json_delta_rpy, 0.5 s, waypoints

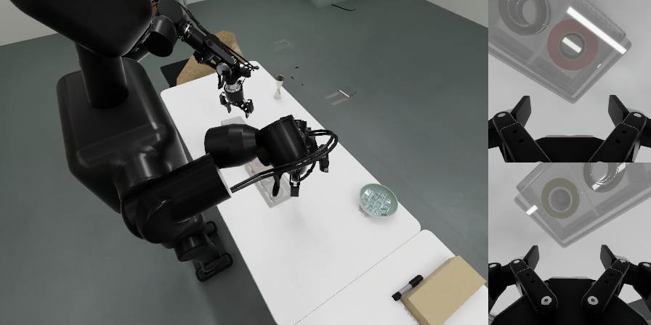R 417 -175 84, 11 -7 -99, 59 81 1, 87. L 412 241 80, 14 1 -99, -56 83 -7, 86. Camera 49 -468 846, 28 50 -82, 88 -48 0

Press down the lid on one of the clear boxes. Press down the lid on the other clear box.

{"right": {"position": {"x": -0.1, "y": 0.2, "z": -0.1}, "grip": 1.00}, "left": {"position": {"x": 11.7, "y": -6.6, "z": 2.0}, "rotation": {"roll": 3.4, "pitch": 1.4, "yaw": -1.5}, "grip": 1.00}}
